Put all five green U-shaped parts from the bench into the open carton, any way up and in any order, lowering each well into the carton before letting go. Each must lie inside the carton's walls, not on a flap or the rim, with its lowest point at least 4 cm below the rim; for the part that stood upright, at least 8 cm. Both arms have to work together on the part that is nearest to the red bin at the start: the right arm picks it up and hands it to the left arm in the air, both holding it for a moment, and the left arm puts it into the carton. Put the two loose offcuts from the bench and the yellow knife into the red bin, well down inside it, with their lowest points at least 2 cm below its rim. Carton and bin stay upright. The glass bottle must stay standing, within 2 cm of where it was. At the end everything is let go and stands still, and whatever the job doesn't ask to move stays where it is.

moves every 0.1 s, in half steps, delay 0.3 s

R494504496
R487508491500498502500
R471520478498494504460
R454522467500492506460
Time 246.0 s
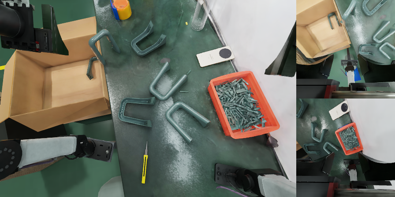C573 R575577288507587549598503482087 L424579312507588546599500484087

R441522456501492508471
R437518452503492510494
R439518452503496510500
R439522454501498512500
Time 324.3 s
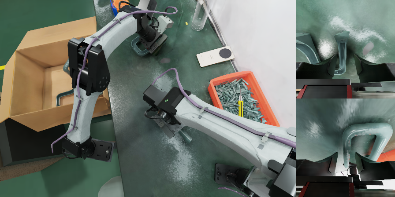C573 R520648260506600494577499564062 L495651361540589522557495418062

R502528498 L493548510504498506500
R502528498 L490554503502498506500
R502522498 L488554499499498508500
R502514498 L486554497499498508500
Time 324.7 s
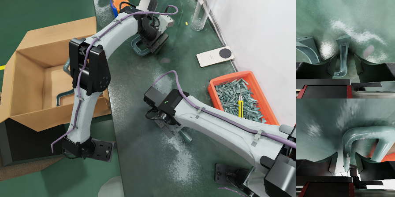C573 R520651260506600494577499564062 L497651364542587525557497418062

R502510498500502496460 L482554493495498510460
R502510498500500496460 L481554489495498512460
R504510500500500496460 L481554485493498512460
R506510502500500496477 L479554483491498511476
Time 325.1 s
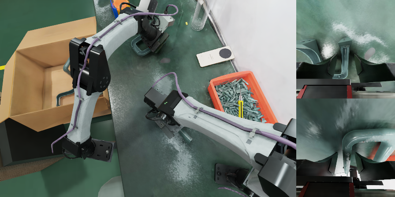C573 R520653260506600494577499564055 L498652365543586528557499418054

R506510502500500496478 L479554483491498511477
R506510502500500496478 L479554483491498511477
R506510502500500496478 L479554483491498511490
R504494506 L479530487493498510490
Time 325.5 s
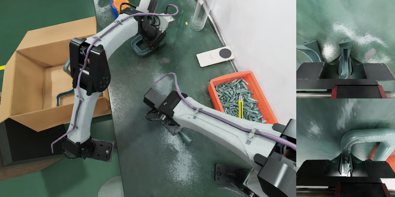C573 R519653260506600494577499564023 L498652366543585529557499418023

R501476510502500500490 L477506488495500510490
R501452510 L477474488493500510490
R501426508 L479440489495500510490
R504408506 L480418493497500508490
R508398501 L484406499
R514408497 L484424501
R516418493 L482450499
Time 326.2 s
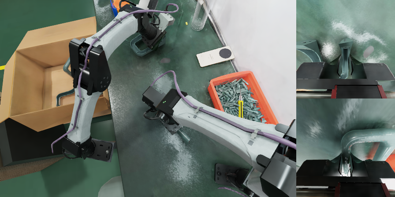C573 R518650261505600494577500564023 L497648364542587526557497418023

R518434493 L480480495497500508490
R516446495 L482494497498500506490
R514452497 L484494503
R510454499 L488486507
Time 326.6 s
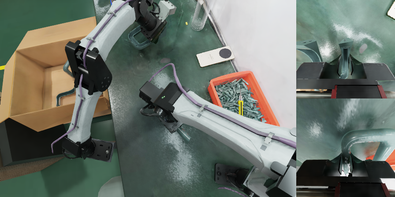C573 R517644262506600494577499564023 L497637365543586527557498418023

R510454501 L491482511508500503490
R510454501 L491480511508500503490
R508454501 L491480513508500503490
R508454501 L491480513508500503490
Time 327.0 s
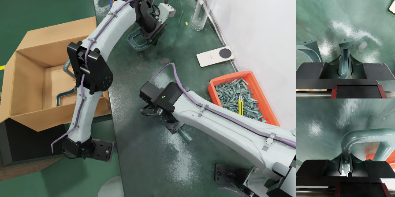C573 R518643261508599492577499564023 L496639363541588524557496418023

R508454501 L491480513508500503490
R508454503 L491480513508500503490
R508454503 L491480513508500501490
R508460501 L491480513508500501490
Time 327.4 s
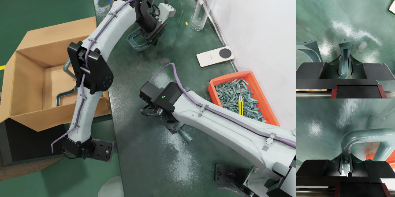C573 R518643261508599492577499564023 L496639363541588524557496418023

R508468499 L491480513508500501490
R508472499 L491480513508500501490
R508472499 L491480513508500501490
R508472501 L491480513508500501490
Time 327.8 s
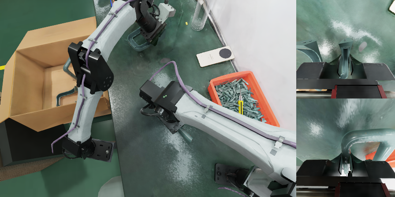C573 R518640261507600493577499564023 L496639363541588523557496418023

R508472501 L493480512508500501490
R506472500 L493482512508500501490
R506474500 L495482512508500501490
R506474500 L495482510508500501490
R506472500 L495482510508500501490
R506474500 L495482510508500501490
R506474500 L495482510508500501490
R506472500 L495482510508500501490
R506472500 L497480512508500501490
R506474500 L497474512510500499490
R506474500 L499474512510500499490
R506474500 L499474512508500499490
